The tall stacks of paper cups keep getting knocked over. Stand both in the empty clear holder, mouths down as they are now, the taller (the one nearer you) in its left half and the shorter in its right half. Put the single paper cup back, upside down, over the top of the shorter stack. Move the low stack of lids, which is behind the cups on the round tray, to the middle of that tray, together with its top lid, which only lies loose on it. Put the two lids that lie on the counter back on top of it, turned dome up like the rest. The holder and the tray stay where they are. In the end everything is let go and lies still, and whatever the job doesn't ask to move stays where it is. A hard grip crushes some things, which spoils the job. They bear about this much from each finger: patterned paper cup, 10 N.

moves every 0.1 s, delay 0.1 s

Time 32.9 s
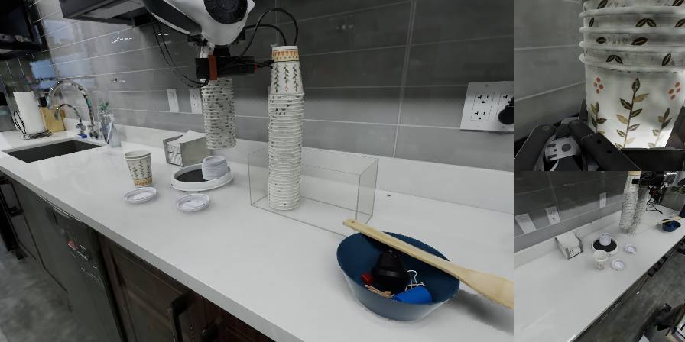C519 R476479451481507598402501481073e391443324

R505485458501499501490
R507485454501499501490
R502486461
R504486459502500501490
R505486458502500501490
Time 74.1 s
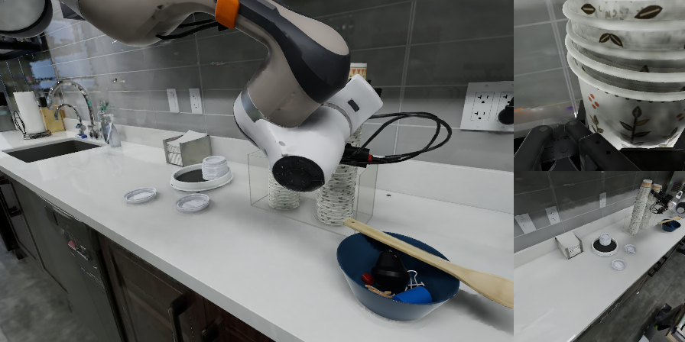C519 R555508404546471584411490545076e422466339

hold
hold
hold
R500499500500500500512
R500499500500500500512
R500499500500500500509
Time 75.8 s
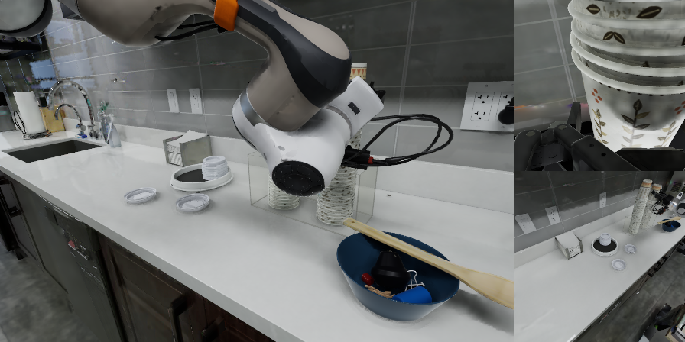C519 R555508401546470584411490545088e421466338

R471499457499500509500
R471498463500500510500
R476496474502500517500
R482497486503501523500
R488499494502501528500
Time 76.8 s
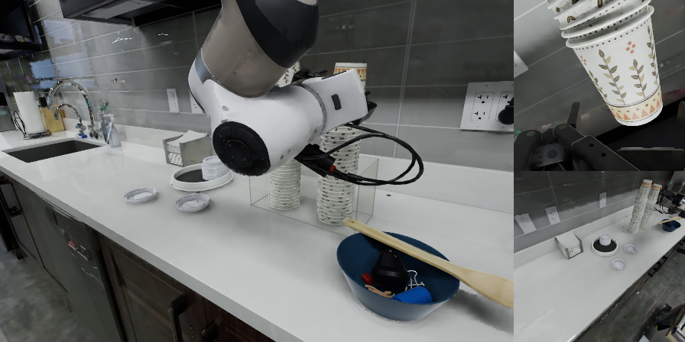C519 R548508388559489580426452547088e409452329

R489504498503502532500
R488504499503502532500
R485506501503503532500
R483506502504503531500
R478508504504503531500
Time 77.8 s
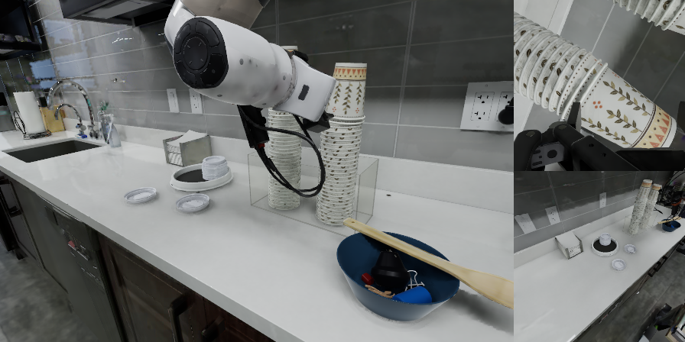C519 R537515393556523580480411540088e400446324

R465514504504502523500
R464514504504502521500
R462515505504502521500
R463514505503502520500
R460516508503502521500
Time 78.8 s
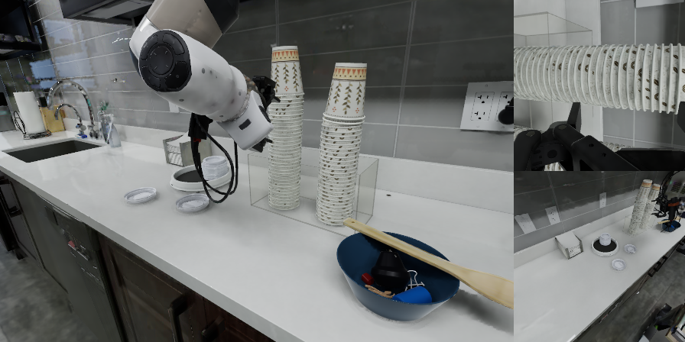C519 R510529405539537584526408529088e393443320

R466517515502503522500
R467517517502502523500
R470516516501503521500
R471517519501502522500
R472519521500503522500
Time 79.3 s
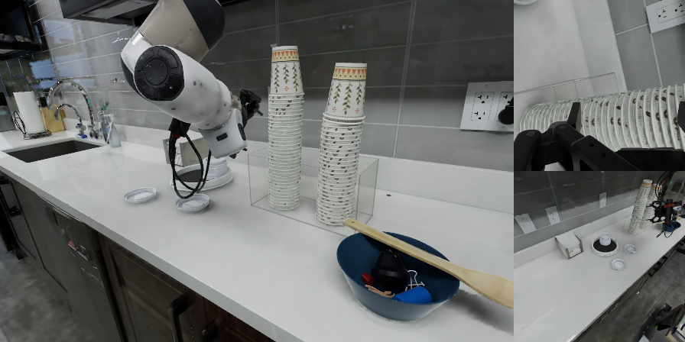C519 R497535414529541586548416525088e391443322

R477519520500502521500
R478522524499502522500
R480524527499502523500
R483523527499502522500
R485522532500502522500
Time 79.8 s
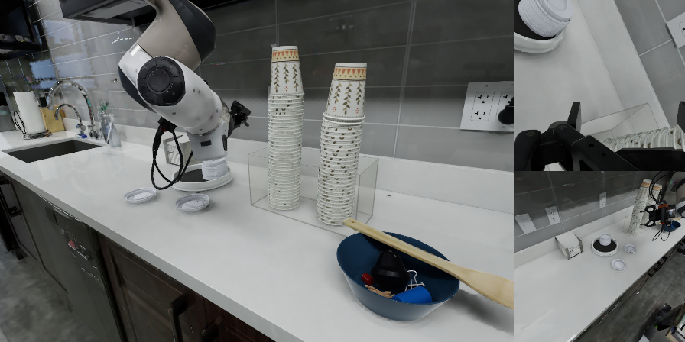C519 R486541423518545587567429523088e391444325

R487522535500502522500
R490521534499502521500
R491522537498502522500
R491523539498501522500
R493521538498501521500
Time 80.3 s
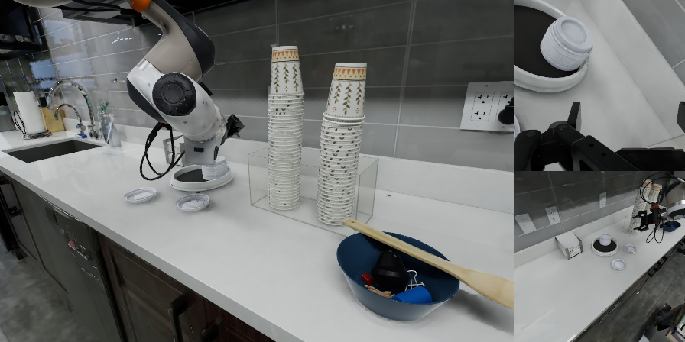C519 R477548435507547588582447522088e394446332

R493523539498501521500
R493524540498502522500
R494523539498502521500
R493524540498502522500
R493523538498501521500e518524527
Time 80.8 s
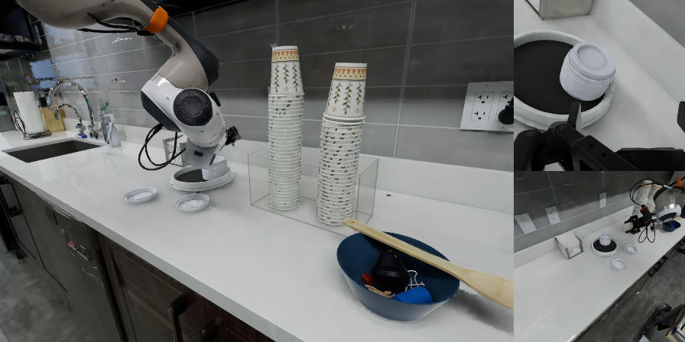C519 R470555449495546588592468522088e397452341

R495521535498501519500e517523525
R499517528498501516500
R502515523498501514500
R504513519498501512500
R504511516498501511500
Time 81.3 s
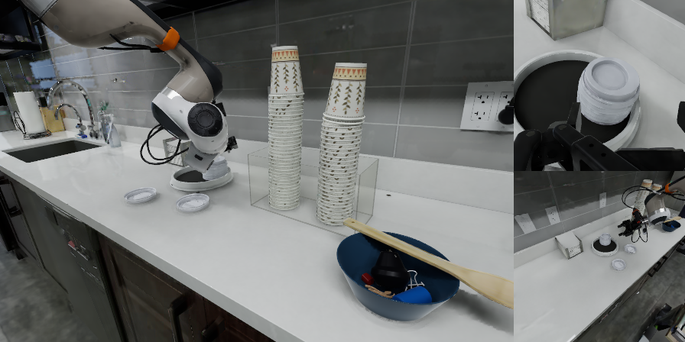C519 R465560460486545588596486523088e401457348

R504510514497501510500
R504509512497501509500
R504509511498501508500
R504509511498501507500
R504509510498501507500
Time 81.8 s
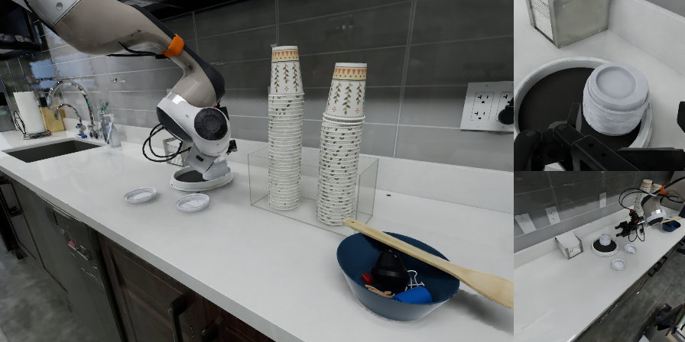C519 R463562464482543588597494523088e402460351

R505508509498501507500
R507507507498501506500
R508506504498501505500
R508505503498501504500
R508505502498501504500
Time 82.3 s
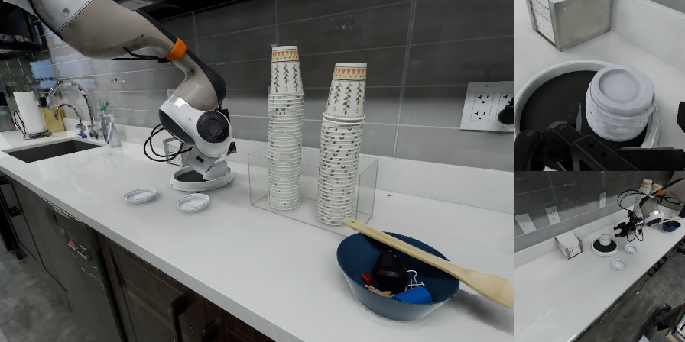C519 R462564466480543588597497523088e403462352

R507504502498501503500
R506504501498501503500
R504503501
R502502501
hold
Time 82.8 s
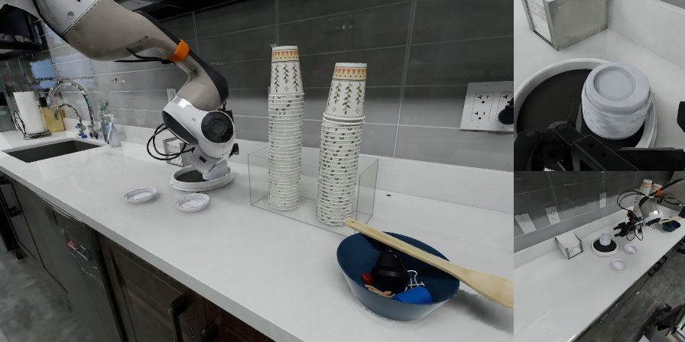C519 R464565467480544588598500522088e404463353

hold
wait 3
R496508511
R492516522
R493516522
R493519527
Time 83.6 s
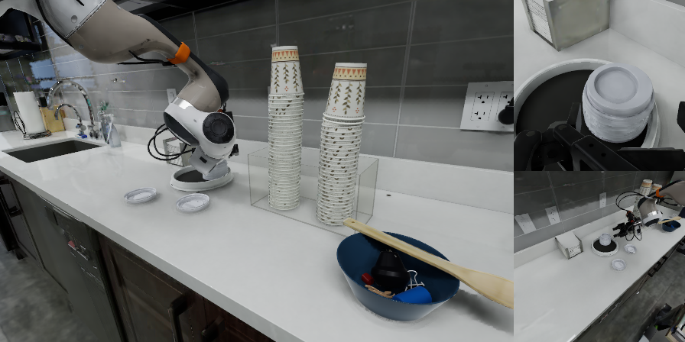C519 R463566469479544587597501523088e405464354

R496517528
R499514526500503499500
R501510526499504498500
R502507524499504498500
R502504522499504498500
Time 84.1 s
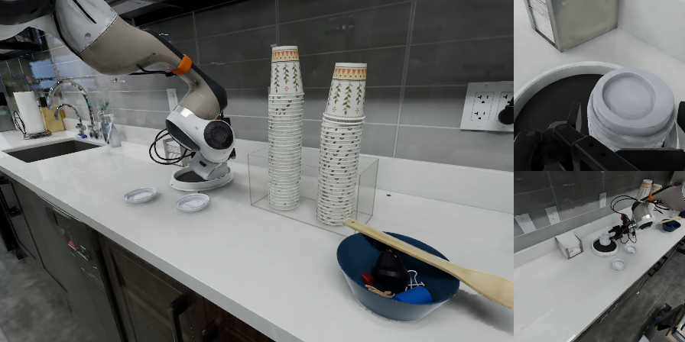C519 R460571477477543587597501525088e405469359

R503503516500504499500
R504503514500504499500
R504504512500504499500
R503504513499504499500
R502504513499504499500
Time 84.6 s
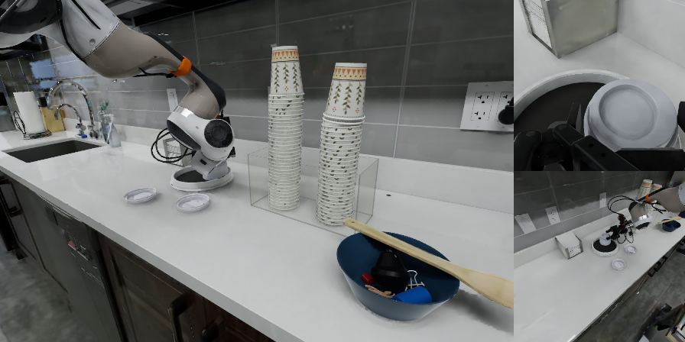C519 R459571482477543587597501525088e405472361

R501504514499504499500
R502504512499504498500
R503504509499504498500
R504504506499504499500
R504503504500504499500
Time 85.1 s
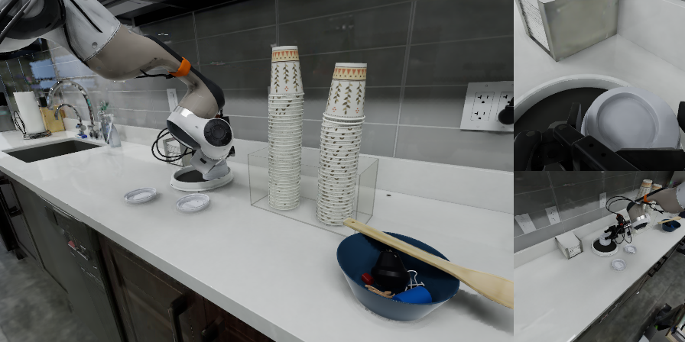C519 R458571485477543587597501525088e405473363

R504503503500504499500
R502503503500503499500
R501502502
hold
hold
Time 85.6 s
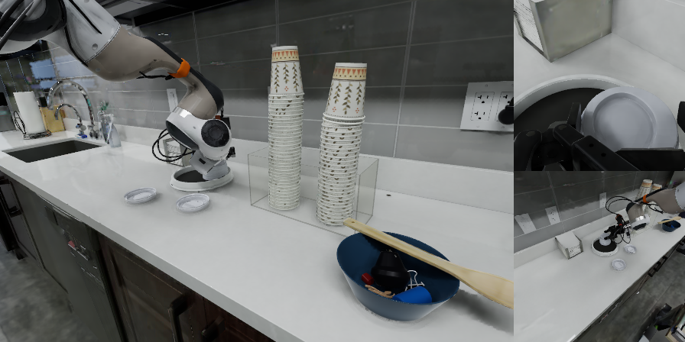C519 R459572486480544588598501522088e405474363

hold
hold
hold
R500500499500500500489
R500500499500500500489
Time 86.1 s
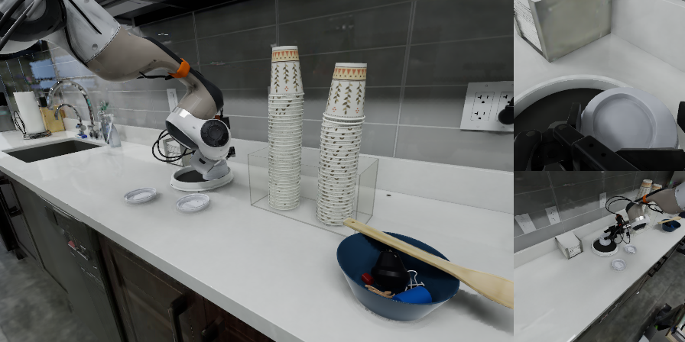C519 R459572486480544588598500522086e405474363

R500500499500500500493
R500500499500500500495
R499501498
R499502498
R499502498
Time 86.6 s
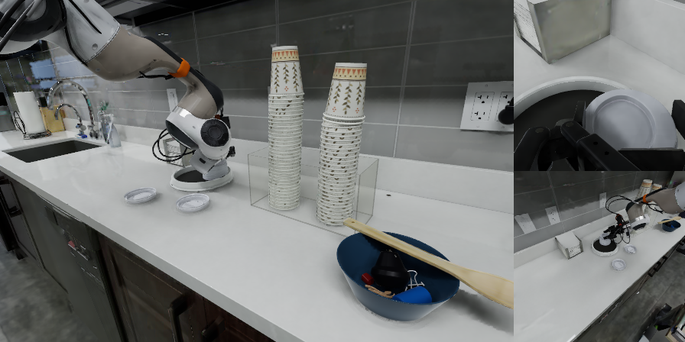C519 R460571486481543588598500522079e404474363

R499502498
R499502498
R499502498
R499502498
R493500497
R486498496
R479498495
R473498494
R471499493
R475499493
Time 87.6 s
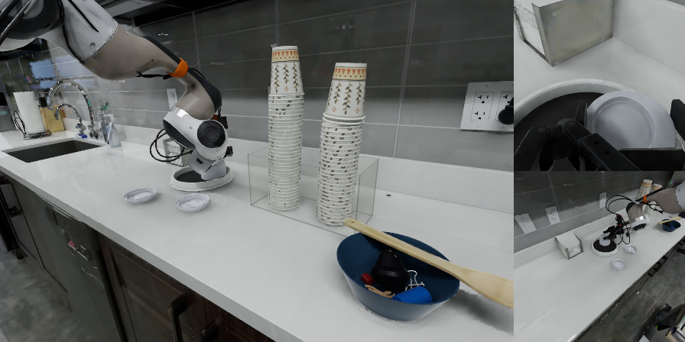C519 R457571486481542589598500521077e404473363

R477500492
R480501492
R481501492
R481501492
R481501492
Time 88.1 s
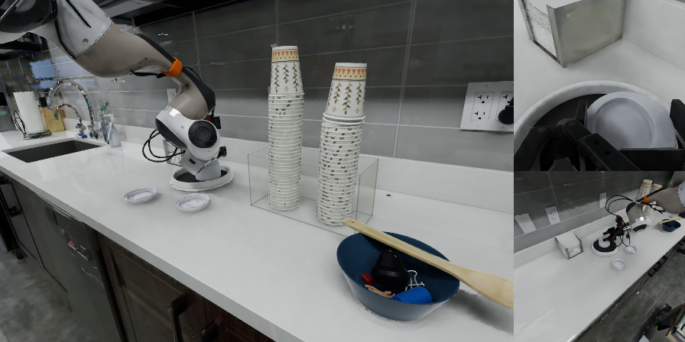C519 R452571486481542589598500521077e402470362

R481500493
R483501493
R486501494
R489501494
R491500494
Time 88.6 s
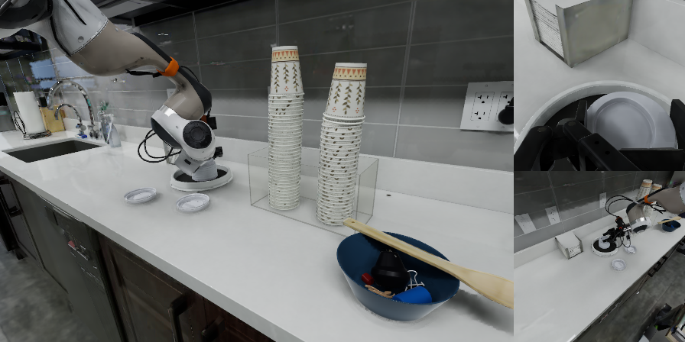C519 R449571485481542588598500522077e401469362

R491500495
R492500495
R492500495
R494500496
R497500498
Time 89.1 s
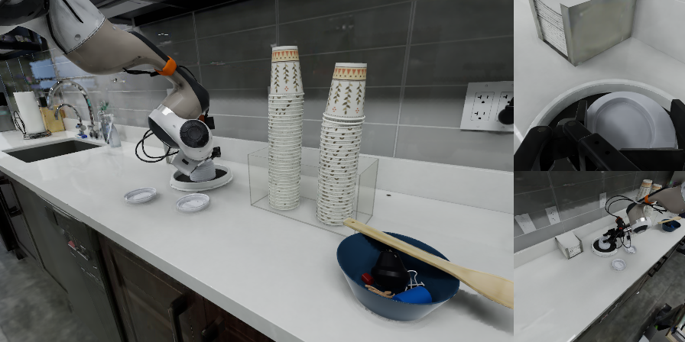C519 R447571484480543588598500522077e400468361

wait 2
R503500501
R503500501
R503500501
R503500501
R503500501
R503500501
R503500501
R503500501500500501511
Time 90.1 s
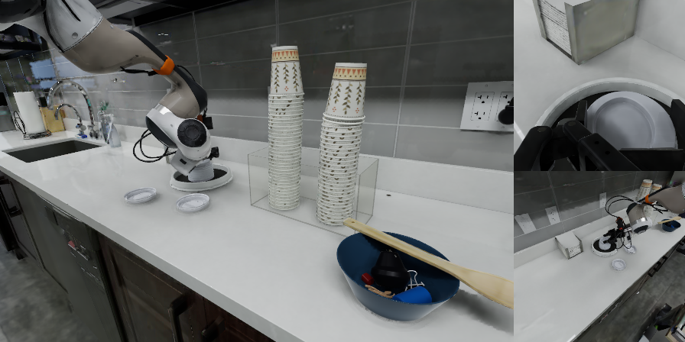C519 R446571484480544588598500522077e399467361

R503500501500500501511
R502500501500500501508
R501498503
R500495504
R500494504
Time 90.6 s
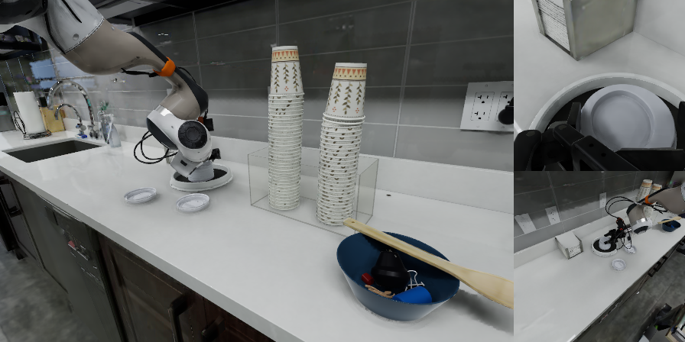C519 R447572483481545587598501521088e400468361

R500494504
R500495504
R499496503
R499498501
R497488500
R496478498
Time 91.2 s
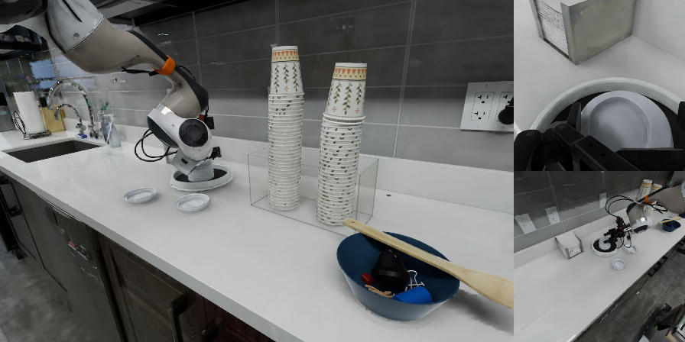C519 R447571484481544588598501521088e399467361

R499463484500498499500
R502451468
R503463453500494500500
R502478441500490501500
R501495436500487502500
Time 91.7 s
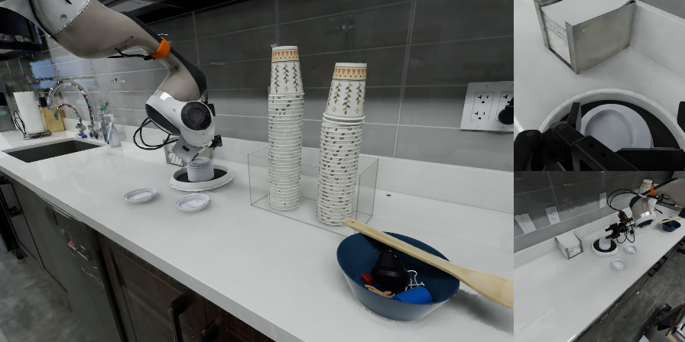C519 R449560479478545587597499525088e399462356

R498503448500489502500
R497507451500489502500
R495508453501487501500
R495508450501485500500
R497505458502488500500
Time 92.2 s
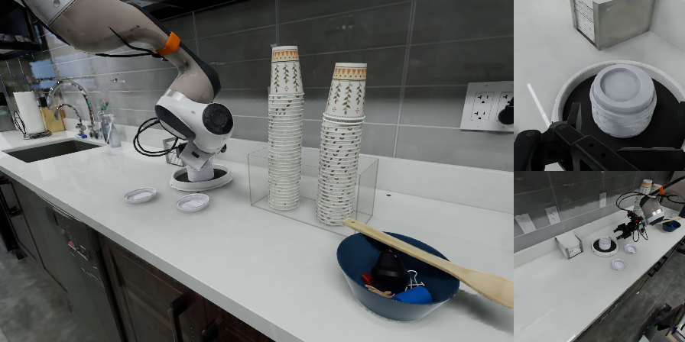C519 R451562462463545581592503540088e402459349

R500506457503489500500
R500507457503488499500
R500510453503487499500
R501509462503489499500
R502510461504490499500
